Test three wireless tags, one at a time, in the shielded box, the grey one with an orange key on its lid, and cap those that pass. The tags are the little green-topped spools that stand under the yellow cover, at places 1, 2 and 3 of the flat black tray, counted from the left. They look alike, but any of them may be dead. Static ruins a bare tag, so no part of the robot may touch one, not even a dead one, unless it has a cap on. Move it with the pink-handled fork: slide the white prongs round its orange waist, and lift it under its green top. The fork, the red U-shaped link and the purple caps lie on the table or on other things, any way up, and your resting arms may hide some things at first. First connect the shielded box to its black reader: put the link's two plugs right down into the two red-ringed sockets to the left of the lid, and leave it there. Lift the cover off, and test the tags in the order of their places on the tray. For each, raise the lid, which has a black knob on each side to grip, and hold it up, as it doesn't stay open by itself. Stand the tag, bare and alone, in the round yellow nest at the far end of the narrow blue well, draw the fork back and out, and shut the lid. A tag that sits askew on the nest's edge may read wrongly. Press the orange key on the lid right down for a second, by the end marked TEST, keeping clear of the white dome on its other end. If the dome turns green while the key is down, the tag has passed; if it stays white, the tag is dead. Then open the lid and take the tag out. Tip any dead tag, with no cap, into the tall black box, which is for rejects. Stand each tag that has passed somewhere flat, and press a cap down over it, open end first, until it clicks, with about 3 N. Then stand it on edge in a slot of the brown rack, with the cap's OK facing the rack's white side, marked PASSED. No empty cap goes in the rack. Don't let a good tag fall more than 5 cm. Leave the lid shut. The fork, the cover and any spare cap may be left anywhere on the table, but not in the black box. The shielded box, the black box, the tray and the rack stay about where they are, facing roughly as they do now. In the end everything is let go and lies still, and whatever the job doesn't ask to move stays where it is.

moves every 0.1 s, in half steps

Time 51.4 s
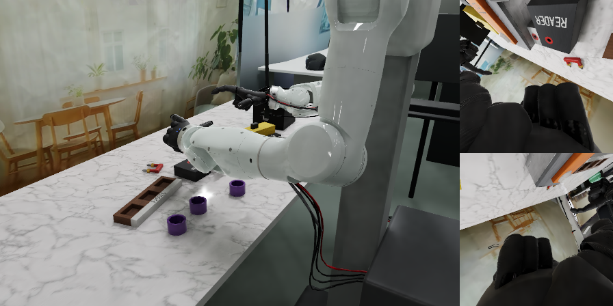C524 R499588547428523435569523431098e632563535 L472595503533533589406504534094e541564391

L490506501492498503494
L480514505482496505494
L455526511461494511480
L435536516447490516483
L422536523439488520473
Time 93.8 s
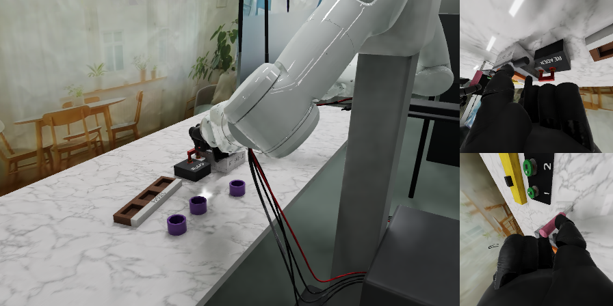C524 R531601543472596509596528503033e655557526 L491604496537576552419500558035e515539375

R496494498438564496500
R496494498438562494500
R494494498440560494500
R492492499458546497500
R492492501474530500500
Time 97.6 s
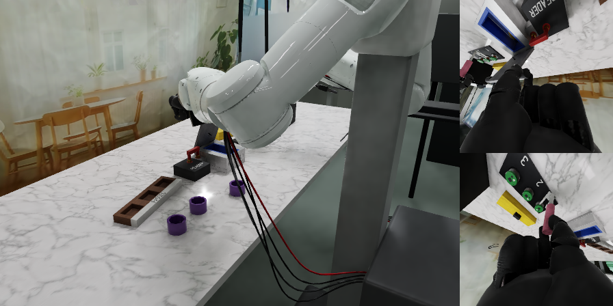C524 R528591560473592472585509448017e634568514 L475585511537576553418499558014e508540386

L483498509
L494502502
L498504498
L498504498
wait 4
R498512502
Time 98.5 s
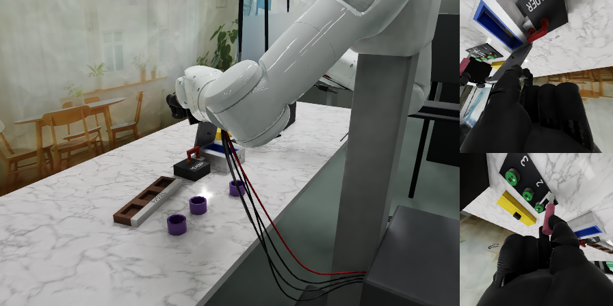C524 R528591560473592472585509448017e634568514 L474585512537576553418499557014e507540388

R496524504
R496530504
R496530500496498500490
R490520503
R483508509
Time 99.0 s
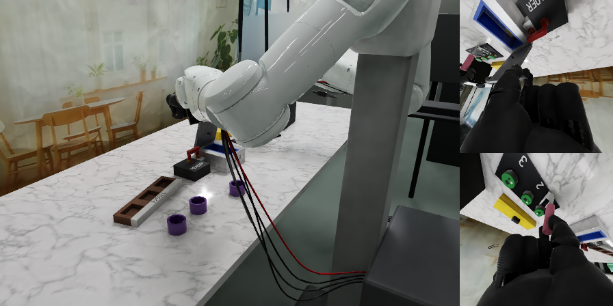C524 R527597562473592471585509448017e633568515 L474585512537576553418499557014e507540388

R471500514502500502490
R465500516
R469502514502500502490
R475500512
R486500505
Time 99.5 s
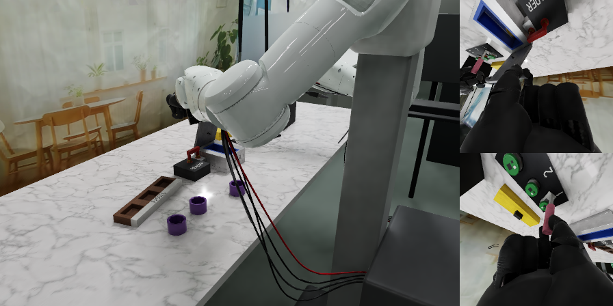C524 R520597566472592472585511449017e628568518 L474585512537576553418499557014e507540388

R494500502
R500498496500500502490
R502494496502500504490
R506482494504500504490
R508472495504500506490
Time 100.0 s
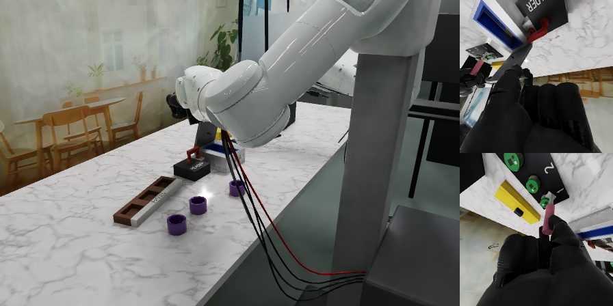C524 R520594565469592474585514449017e629568518 L474585512537576553418499557014e507540388

R507456488
R505446480
R490452447500504502490
R478464416500506502490
R468476384498504500490
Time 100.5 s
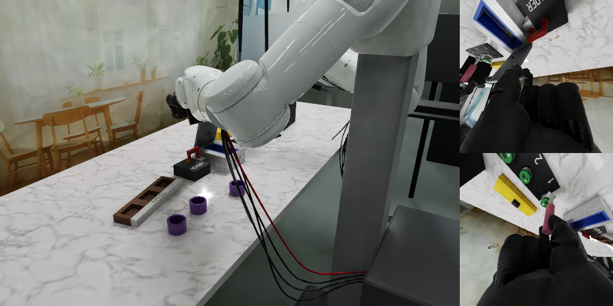C524 R519584554468592476583515446016e628569512 L474585512537576553418499557014e507540388

R464478377
R463478371498502502490e493500453
R464480375e491500457
R460486383498500502490
R455490397
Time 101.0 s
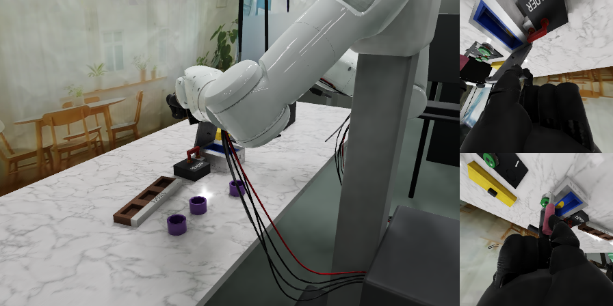C524 R510580528467592478581516443016e624569501 L474585512537576553418499557014e507540388

R452500417498500500490
R446504434
R459506455
R472504470
R487500485
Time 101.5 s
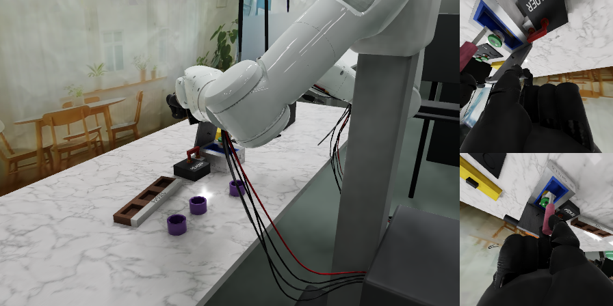C524 R501582516467592478581515443016e617569496 L474585512537576553418499557014e507540388

R493498491
R498498498
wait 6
R496510500
R494520502
R489538509
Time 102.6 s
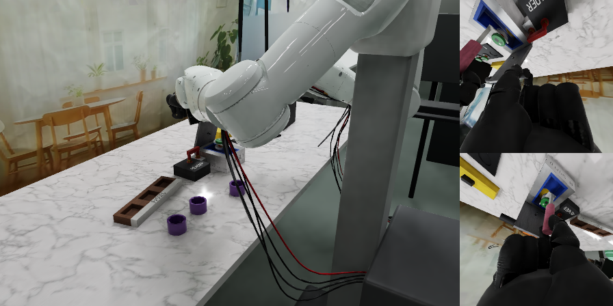C524 R499583515466591477581516443016e617569496 L474585512537576553418499557014e507540388

R485548517
R481544521
R481534521
R487522515
R495516510
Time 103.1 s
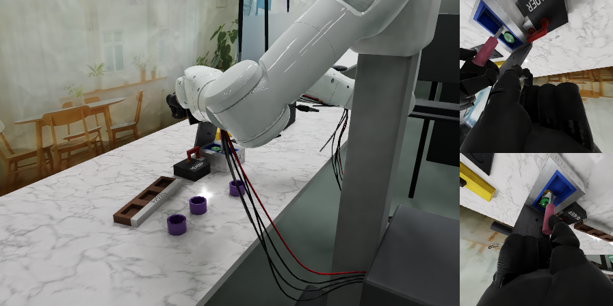C524 R495591518466591477581516443016e615569498 L474585512537576553418499557014e507540388

R500508504
R500504504
R500504504
R502504504
R502502504
R502502504
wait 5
R498504500498500500490
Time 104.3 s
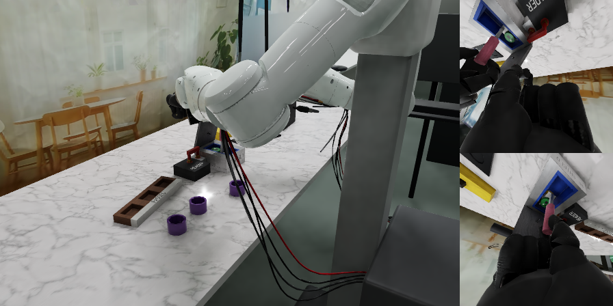C524 R495592519467591477581515443016e615569499 L474585512537576553418499557014e507540388

R498508502
R498510502
R498512502
R498514500
R500514502
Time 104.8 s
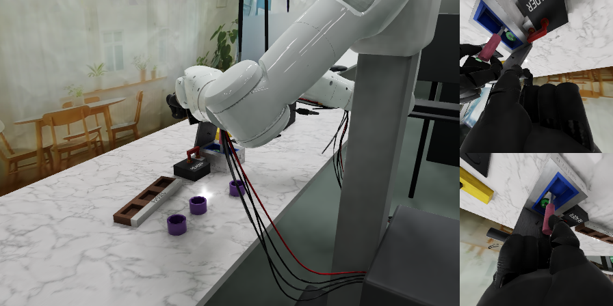C524 R494595519467591477581515443016e615569499 L474585512537576553418500557014e507540388

R506508494498500498490
R513504491496502496490
R523500482494500494490
R528496476494500494490
R526496476
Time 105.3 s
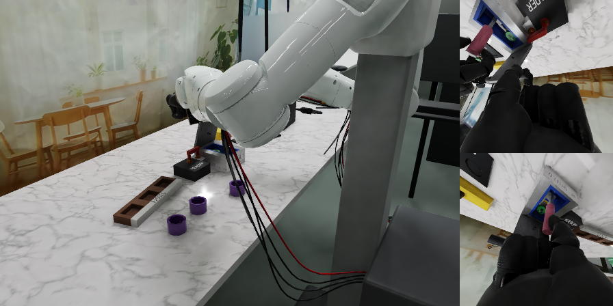C524 R499596517470592474581510442016e617569497 L474585512537576553418500557014e507540388

R519496479496498498490
R511498489
R502498494
R500500498
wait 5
R500490498
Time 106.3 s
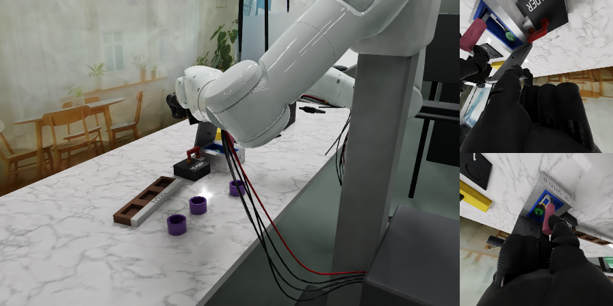C524 R501595515472592473581508442016e618569496 L474585512537576553418500557014e507540388

R500482498
R500458498502502500490
R500438498
R526434506
R555442518
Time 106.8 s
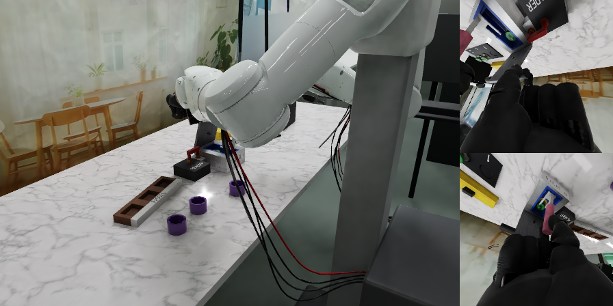C524 R505584515472592473581508442016e618569496 L474585512537576553418500557014e508540387

R568468555 L509506493
R564484589 L517510485
R558496616 L536520472
R554498622e530502556 L548528465
R550498622e526500558 L551538463
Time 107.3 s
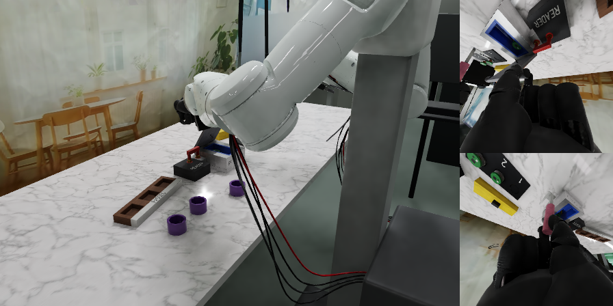C524 R519581537472592472582507443016e628569504 L481589507537576554418500557014e510540382

R546496619 L548544465
R532494588 L544550469
R522498562 L540552471
R510498529 L532556478
R503500514 L527562482
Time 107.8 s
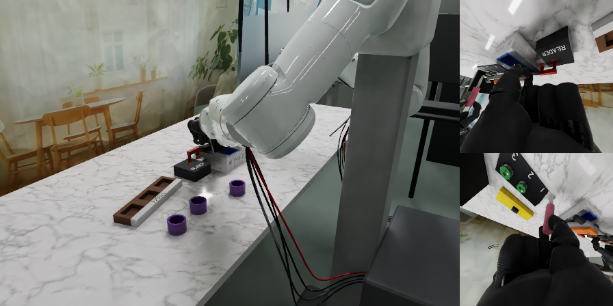C524 R526581552472592473581508442016e631569511 L490602500537576553418500557014e515541378

L519560489
L513554493
L508536497
L506522498
L504510500500502500514
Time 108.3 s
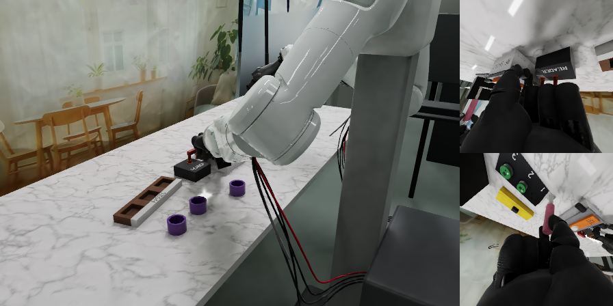C524 R525581552472592473581508442016e630569511 L492612499537576553418500557014e517544379

L504504500500502500509
L504500500
L502496502
L502496502
L502496502
L502496502502500500515
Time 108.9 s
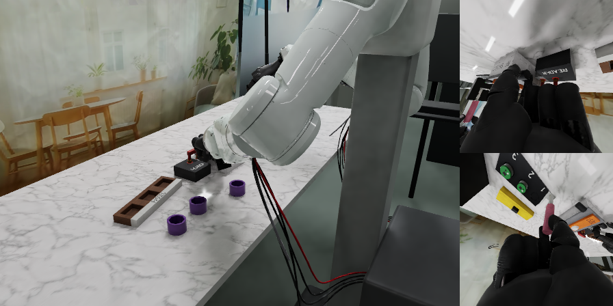C524 R525581552472592473581508441016e630569511 L492612499537576553418500557021e517544379

L502498502502500500515
L502500500500500500508
hold
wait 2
L496490498
L494478496
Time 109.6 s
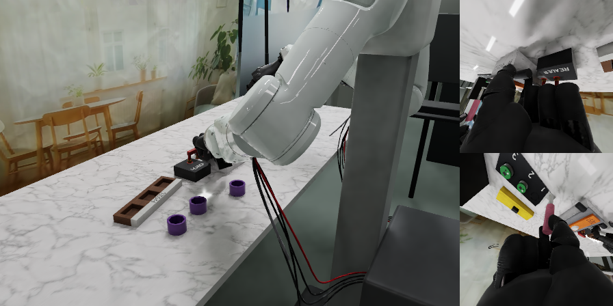C524 R525581552471592473581508441016e630569511 L493611499538576553418500558030e517544379

L494458498
L496444502498500502500
L514454531496500506489
L532472558491500509489
L551482578491504507485
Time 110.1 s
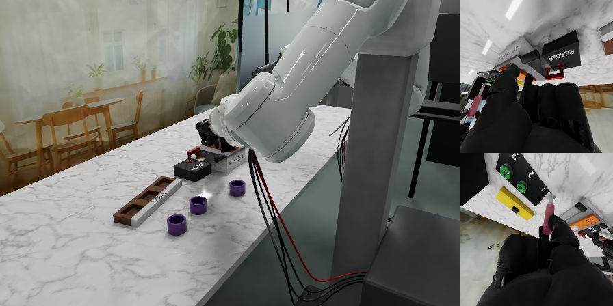C524 R525581552471592473581508441016e630569511 L496603505534581548418500557019e515544381

L551482580491504507491
L538496563494502506493e504536558
L531506550496502504500e509532547
L512524523
L505530508
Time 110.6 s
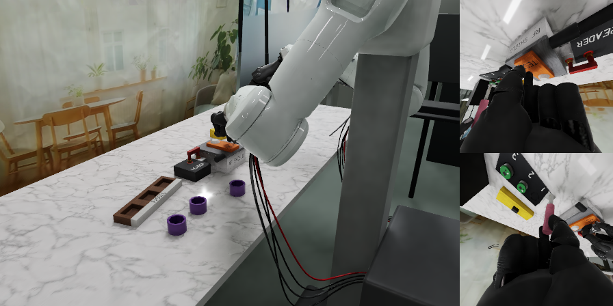C524 R525581552471592473581508441016e630569511 L503604516531584544419499558007e516551393

L498528500
L502524498
L502516500
L502514498
L502510498
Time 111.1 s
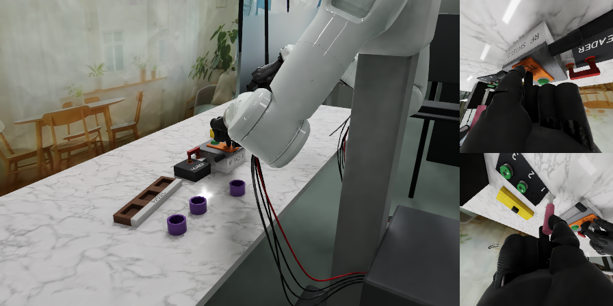C524 R525581552471592473581508441016e630569511 L503608517531584544419499558007e517552393

L502508498
L502508498
L502506498
L502506498
L502506498
L502506498
L502506498
L502506498
L502506498
L502506498
L502506498
L502506498
L502506498
L502506498
L502506498
L502494496
L502482496
L491466481502500498506
L480458469504498496506
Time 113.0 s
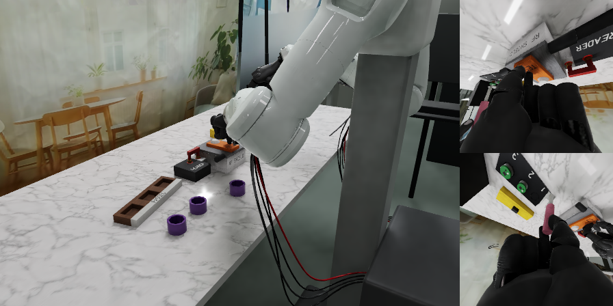C524 R525581552471592473581508441016e630569511 L502604514532584544419500558008e516550390

L454470437510498495519
L442482416515500491518
L440512414511498493518
L454522437508498495511
L480542469504498496506
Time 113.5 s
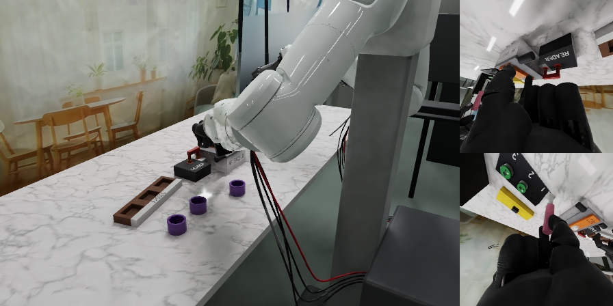C524 R525581552471592473581508441016e630569511 L492604499537577552419499558032e517542377

L491554491
L506548506
L508538507
L502518504500500498485
L502506502500500498485
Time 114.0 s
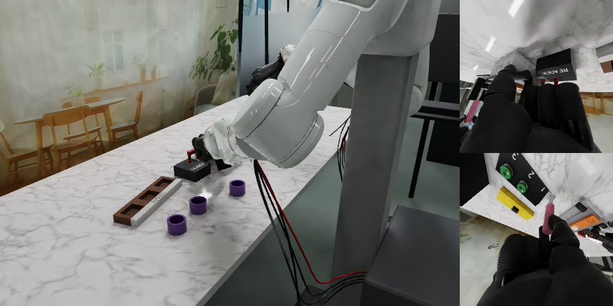C524 R525581552471592473581508441016e630569511 L492613499537576553418500558024e518546379

L498498502500500500493
hold
hold
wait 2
L500498500500500500487
L500498500500500500487
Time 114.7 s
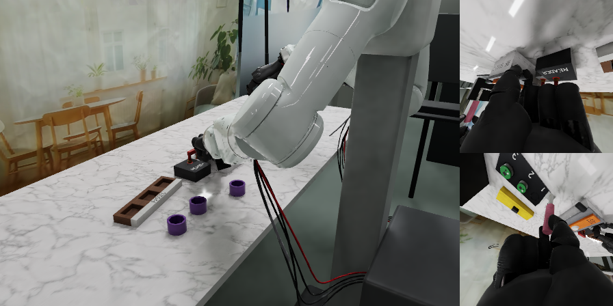C524 R525581552471592473581508441016e630569511 L492612499537576553419500558015e518545379

hold
hold
hold
L500490500
L500482500
L496464504
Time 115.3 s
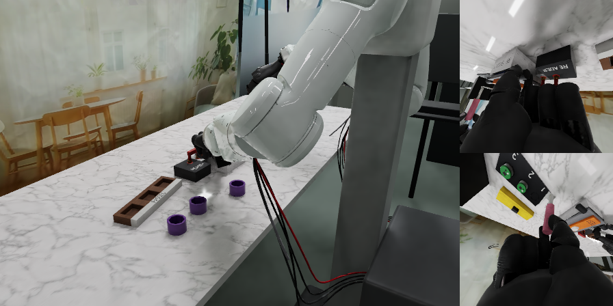C524 R525581552471592473581508441016e630569511 L492610499537576552418500558015e518545379

L492448505
L485438511
L479436515
L471440520
L466442524e489500513
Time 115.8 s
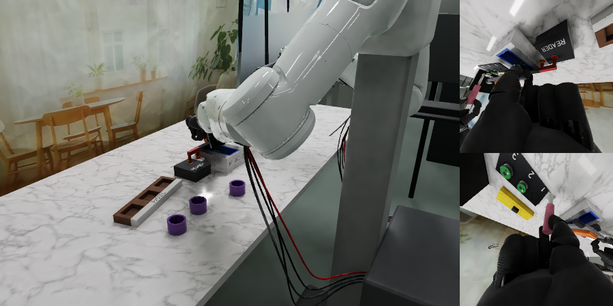C524 R525581552471592473581508441016e630569511 L488597502538577552419501558015e514541379

R493500483 L458446529e489504521
R488500469 L454450533
R471498428 L450460535
R461498399 L447470537
R452496376 L458482529
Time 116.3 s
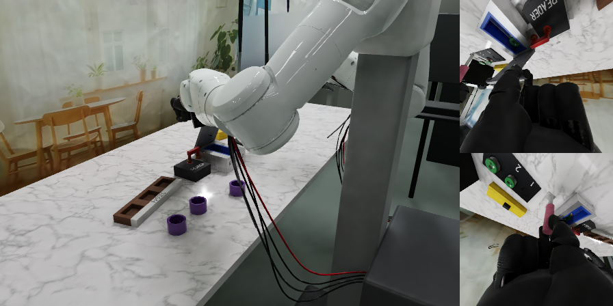C524 R520581539471593475580509440016e628569505 L477586510537576553419500558014e510542385

R450496374 L471490520
R448500382496496502490 L485498509
R447504392496494500490 L494502504
R443508426e459500489
R439512452
